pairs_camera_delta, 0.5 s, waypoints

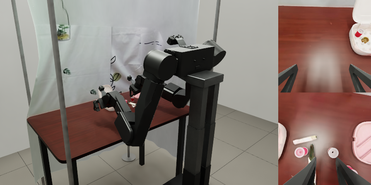R -48 17 1817, -40 68 61, 64 -26 72, 35. L -236 91 1542, -49 40 77, 77 -22 60, 97. Camera 699, 0 -94 -34

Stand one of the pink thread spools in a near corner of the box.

R: position x=+59 y=-8 z=+20 rotation rx=+0.1 ry=+8.7 rz=+3.0 grip=+1 | L: position x=+0 y=+0 z=+0 rotation rx=+0.0 ry=+0.0 rz=-0.1 grip=+3
